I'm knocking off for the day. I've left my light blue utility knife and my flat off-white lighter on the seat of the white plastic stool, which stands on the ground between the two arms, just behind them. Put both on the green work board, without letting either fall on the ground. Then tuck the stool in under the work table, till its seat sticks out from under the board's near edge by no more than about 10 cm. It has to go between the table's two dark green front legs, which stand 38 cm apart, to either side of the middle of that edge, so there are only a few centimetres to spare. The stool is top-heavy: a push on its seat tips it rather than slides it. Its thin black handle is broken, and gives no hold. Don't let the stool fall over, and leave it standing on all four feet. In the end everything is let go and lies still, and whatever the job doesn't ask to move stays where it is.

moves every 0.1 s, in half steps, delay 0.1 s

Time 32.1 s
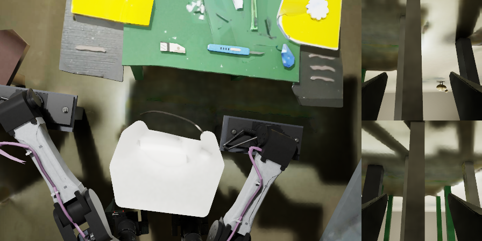C584 R536800169498593537400501494083 L482779177497595531400499493087

R498498496 L498504502
R500498496
R500498496
R500498496
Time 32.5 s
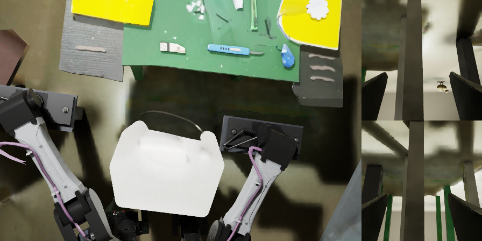C584 R536800169498593537400501494083 L482780178497595532400499493087

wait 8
R500500502 L500502502
R500504504502500500500 L502506506502500500500
R501510516506500500500 L503514514504500500500
R502516526508500499500 L504524522506502500500
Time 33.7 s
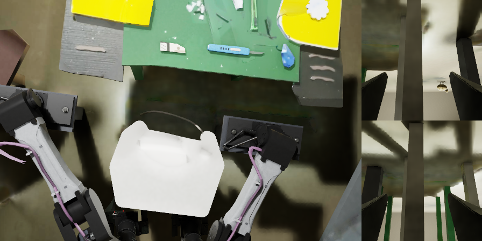C584 R536800169498593536400500494083 L481780178497595532400499493087

R501526536508500499500 L504532534508502501500
R504538552512500499500 L507536540510500501500
R504544562514502499500 L511538541510500499500
R503546564514500501500 L513538541510500499500
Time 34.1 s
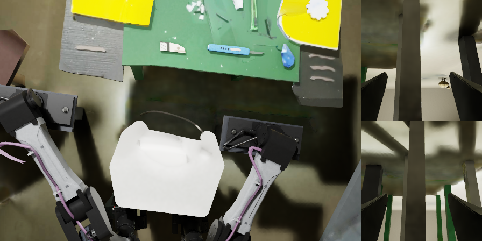C584 R537803173498592540400501493083 L480786182497593537400498495087

R498540554512500501500 L515532539508498499500
R493536547510502501500 L517528535508498499500
R493528537508502501500 L514518527
R494522532508502499500 L513514519
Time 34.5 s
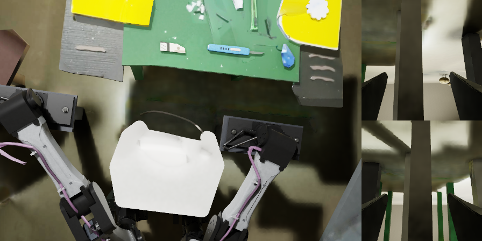C584 R538807178498590543400501494083 L481790187497591541400498495087

R496516526506500500500 L511506513
R498512522 L511504509
R497510520 L509504509
R497510520 L509506509
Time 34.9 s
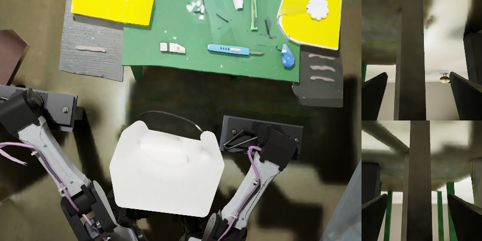C584 R538808179497590544400500494083 L481791188497591542400499496087

R497510520 L507506510
R497510520 L507504510
R497510518 L505504510
R499506512 L501502510
R498502504 L498502506
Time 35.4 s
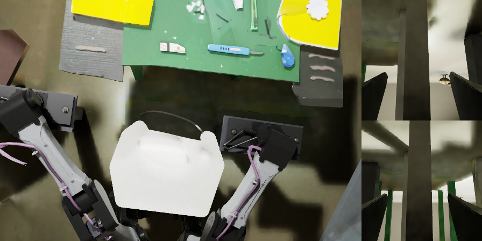C584 R537810181498589546400500495083 L483791189497591541400499495087

L496502504
L496502504
L496500502
hold
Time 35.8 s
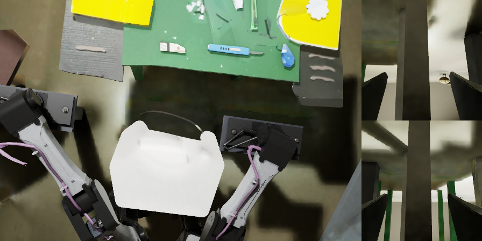C584 R537810181498589546400500494083 L482792189497591542400499495087

hold
hold
R500500502500500500460 L502498498500500500460
R500500502500500500460 L502500498500500500460
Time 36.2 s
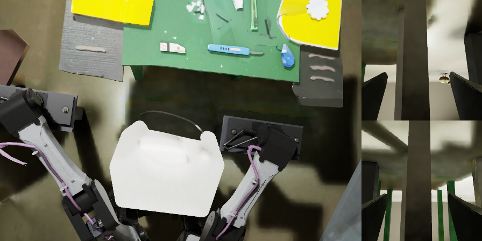C584 R537810181498589546400501494066 L482792190497591542400499495069

R500500502500500500460 L502500498500500500460
R502500502500500500460 L502498496500500500460
R502500502500500500464 L502498496500500500460
R504500502500502500471 L498498496498498500471
